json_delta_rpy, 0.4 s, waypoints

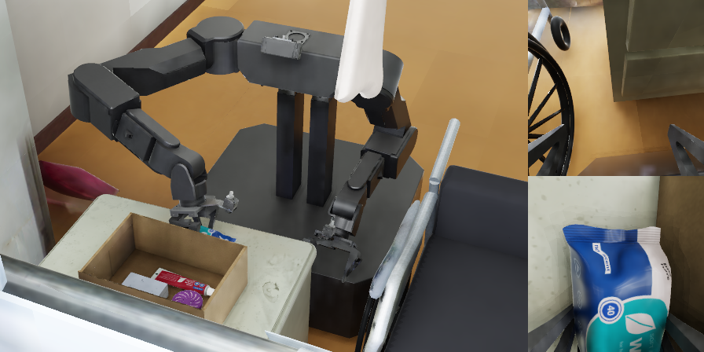R 582 -54 24, 29 24 -93, 95 -2 30, 70. L 348 174 -198, 76 -7 -65, -9 -100 0, 99. Base. Camera 1780 564 1230, -74 -29 -61, -36 93 0

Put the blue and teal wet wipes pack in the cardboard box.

{"right": {"position": {"x": -2.3, "y": 0.6, "z": 140.4}, "rotation": {"roll": -0.2, "pitch": 0.5, "yaw": -0.2}, "grip": 0.63}}
